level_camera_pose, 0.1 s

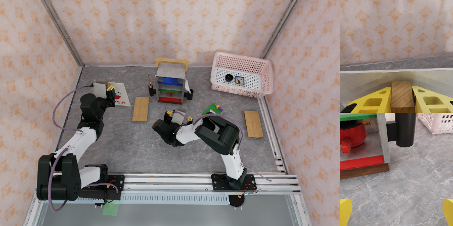R 60 885 500, 30 33 89, 94 3 -33, 93. L -283 709 551, 13 15 98, 99 0 -13, 18. Camera 939, 1 86 50, 100 -1 0
R515721375530533589594503467093 L429677388513515598599500487018

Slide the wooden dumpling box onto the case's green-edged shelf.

R524722366541537584590500456093 L429677388513515598599500487000
